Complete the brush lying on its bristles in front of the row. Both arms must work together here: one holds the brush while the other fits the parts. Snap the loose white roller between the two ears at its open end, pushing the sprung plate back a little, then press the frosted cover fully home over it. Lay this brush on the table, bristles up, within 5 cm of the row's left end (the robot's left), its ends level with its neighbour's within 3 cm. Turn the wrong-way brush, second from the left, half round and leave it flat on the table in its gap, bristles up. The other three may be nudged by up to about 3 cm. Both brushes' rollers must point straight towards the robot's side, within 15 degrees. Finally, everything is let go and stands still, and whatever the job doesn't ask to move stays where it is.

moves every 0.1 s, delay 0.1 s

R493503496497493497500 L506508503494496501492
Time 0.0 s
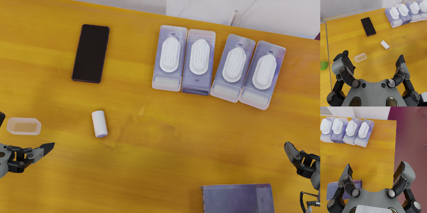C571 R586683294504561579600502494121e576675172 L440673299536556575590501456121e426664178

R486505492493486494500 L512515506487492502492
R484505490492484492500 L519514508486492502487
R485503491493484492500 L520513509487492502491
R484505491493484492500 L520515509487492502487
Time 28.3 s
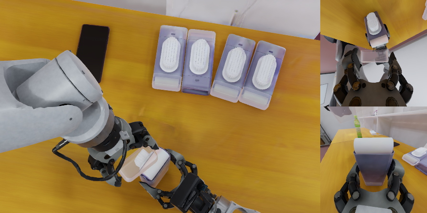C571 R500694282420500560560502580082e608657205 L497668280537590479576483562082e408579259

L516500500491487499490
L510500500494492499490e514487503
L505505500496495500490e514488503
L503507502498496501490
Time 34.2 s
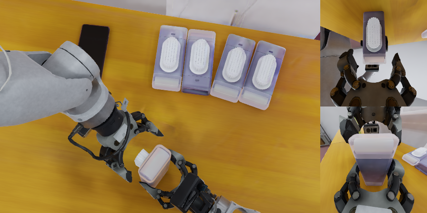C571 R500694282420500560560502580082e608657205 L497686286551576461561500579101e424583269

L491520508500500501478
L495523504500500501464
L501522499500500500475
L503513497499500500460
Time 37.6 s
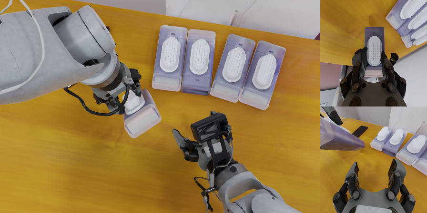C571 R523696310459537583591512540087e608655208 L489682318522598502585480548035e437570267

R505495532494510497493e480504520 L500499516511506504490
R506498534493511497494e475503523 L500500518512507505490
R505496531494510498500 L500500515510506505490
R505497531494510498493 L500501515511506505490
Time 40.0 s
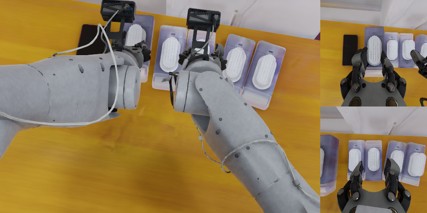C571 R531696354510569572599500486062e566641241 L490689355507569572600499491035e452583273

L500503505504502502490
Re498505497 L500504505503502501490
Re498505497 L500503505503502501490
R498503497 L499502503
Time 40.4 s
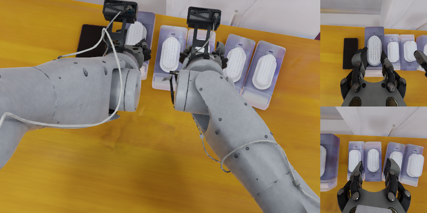C571 R531696354510568572599500486062e565642241 L490690358508566575599501488035e453586273

R500501498
hold
R502501500
hold
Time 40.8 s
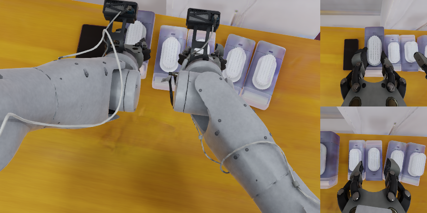C571 R531696354510569572599500486062e565642241 L490690358508565575599502488035e453586273

hold
hold
hold
R499509500 L501514500
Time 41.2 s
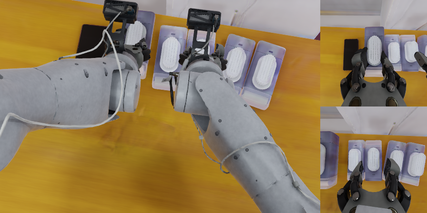C571 R531696354510569572599500486062e565643240 L490690358508565575599502488035e453588273

R498518499 L501528501
R499525498 L500532499
R498525498 L499528499
R499517498 L500520500
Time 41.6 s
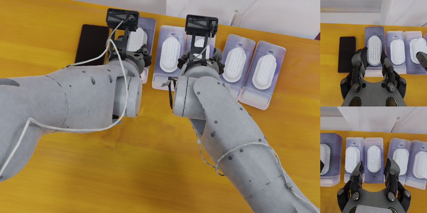C571 R530704354510568572599500486062e562644240 L491700359508565576599502488035e455595274

R499510498500499500500 L500517499
R500503500500499500460 L500508500500501500521e496510501
R502502500500500500460 L500503500500501500521e495504501
R502500500500501500460 L498500500500499500519
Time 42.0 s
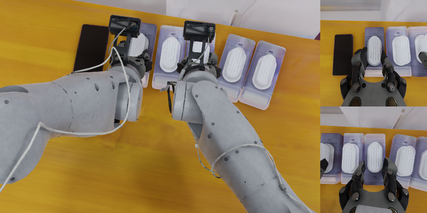C571 R530707353509569572599500487035e560644239 L491704359509565576599502486051e455600274

R502499501500501500466 L499502498499499500505
R501499501500500500466 L500502498
R501499501500500500466 L500502498
hold
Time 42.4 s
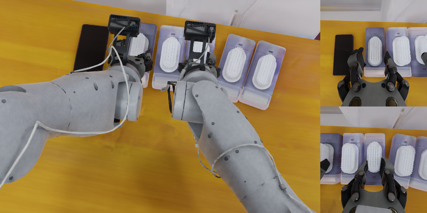C571 R530707353509569572599500487035e561644239 L491704359509565576599502487055e454598274

R501478500 L500478497500502500500
R501457500 L501455495500504500500
R499450501503495500490 L503458494501510500500
R499457497502491500490 L505477488501516501500e481475498
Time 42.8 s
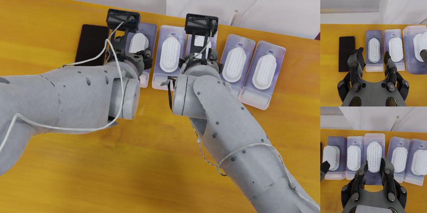C571 R529697352509570571599500487035e566643240 L492695357513565575598502482055e452591274

R503474495501494499490 L500493488499511502500e485489499
R501486492502490499490e522508491 L502493488499512500500
R497496484501483500490e528513485 L507491484500518500500
R499502479499482501490 L502493482500519501500
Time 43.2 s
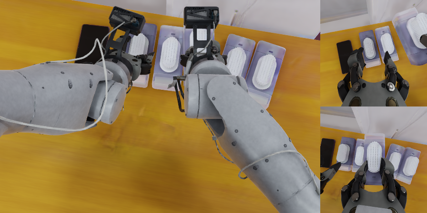C571 R528687349498568573600500503035e576644239 L495691351528566570592502461055e447584273

R502501479500482500490 L503492482501519501500
R500499479501482500490 L503491482501518501500
R500501479500482499490 L503492482500518501500e488491497
R499501479500481499490 L504492483500519501500e487493497
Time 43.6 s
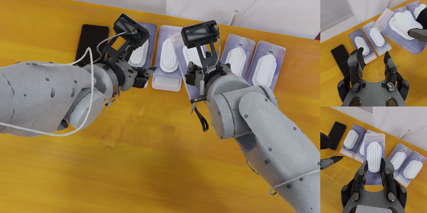C571 R526687339475569568594501534035e590646232 L498688341548566557575503433055e443579271

R499500480500481500490 L504492483500519500500
R500500480500482500490 L504492483501519500500
R500499480500482500490 L503491484501518501500
R499499480500482500490 L503491484501518501500
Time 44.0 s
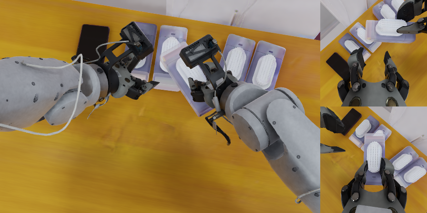C571 R525688329456569558580501559035e598646229 L500686332562567540553502415055e440577270

R499498481501482500490e511499493 L505491484501519500500
R499497482501482500490e509499494 L505492483501519500500e494500499
R499499481500482500490 L505492484501519501500e494500500
R499500481500482500490 L506491484500519500500
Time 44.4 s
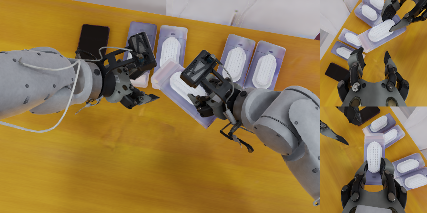C571 R523687320442569543560501580035e602644227 L503683323571568521526502403055e440576270

R499498482500482500490 L506491484501519500500
R499498483500484500490 L505493484501518500500
R500498487501487500490 L504495486500515500500
R500499490501489500490 L504496490500511500500
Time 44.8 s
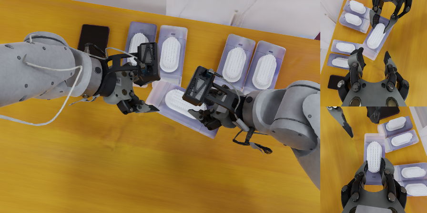C571 R523687313433568530541501591035e604642227 L505680317574568503503502400055e440576270

R500499495500494500490 L503498495500506500500
R500499496500495500490 L503498496501505500505e497502501
R498499494500494500490 L503498494501507500505e497502501
R498498495500495500490 L502497495500506500500
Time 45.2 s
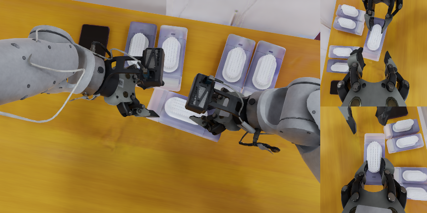C571 R523687310431569522530501595035e604641228 L506679313573568494490502400059e440577271

R498498495500495500490 L502497496500505500500
R498498495500494500490 L502498495500505500500
R498499495500495500490 L503498495500506500500
R498498496501496500490 L502498496500505500500
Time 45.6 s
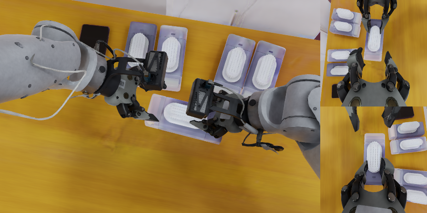C571 R523687308429569517524501597035e604640228 L506679311573568489484502401059e440577271

R498499498e503492503 L502498498
Re503492503
R502499501
hold
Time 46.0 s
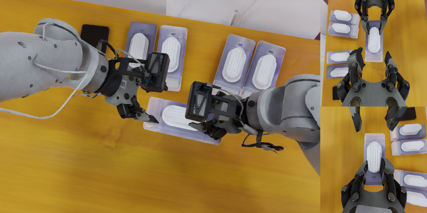C571 R522687307429569515521500598035e605639229 L506678310572568487481502402059e441577271

hold
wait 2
L508506499501501500500
L516513497500502500500
L519518495499502500494
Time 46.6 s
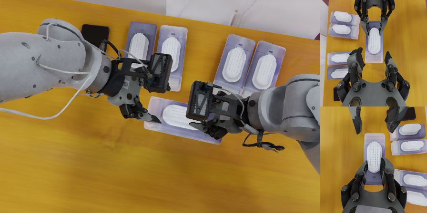C571 R522686307429569515521500598035e605638229 L510680310572568486479502402059e443579271

L518519496500502500494
Re503492503 L512513498
Re503491503 L506507498
L501503500500500500460
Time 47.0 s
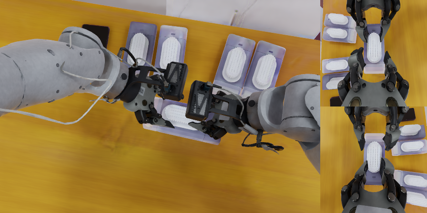C571 R522686307429569515521500598035e606637230 L515685309572568485477503403054e447583273

L500502500500500500460
L500501500500500500460
L500501499499500500467
L500501499499500500467
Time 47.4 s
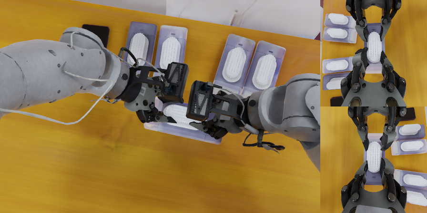C571 R522686307429569515521500598035e606636230 L515685309572568485477503403033e447584273

L500501499499500500467
R500500500500500500528
R500500500500500500528
R500500500500500500524
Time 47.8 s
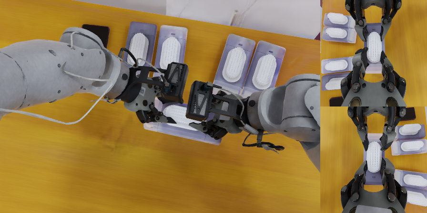C571 R522686307429569515521500598046e606636230 L515686309572568485477502403033e447584273

R500501500499500500506
hold
hold
hold
